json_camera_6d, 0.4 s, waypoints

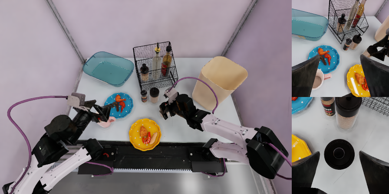R 118 57 827, -53 -28 80, 76 -56 31, 85. L -197 28 618, 37 -75 55, 91 19 -36, 86. Camera 849, -3 -51 -86
{"right": {"position": [0.118, 0.057, 0.827], "rotation": [-0.362, -0.775, -0.518, 0.764, -0.565, 0.312], "gripper": 0.085}, "left": {"position": [-0.197, 0.028, 0.618], "rotation": [-0.168, -0.638, -0.752, 0.914, 0.185, -0.362], "gripper": 0.086}}

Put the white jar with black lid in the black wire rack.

{"right": {"position": [0.116, 0.059, 0.839], "rotation": [-0.353, -0.775, -0.524, 0.774, -0.556, 0.302], "gripper": 0.086}, "left": {"position": [-0.197, 0.028, 0.618], "rotation": [-0.168, -0.638, -0.752, 0.914, 0.186, -0.362], "gripper": 0.086}}
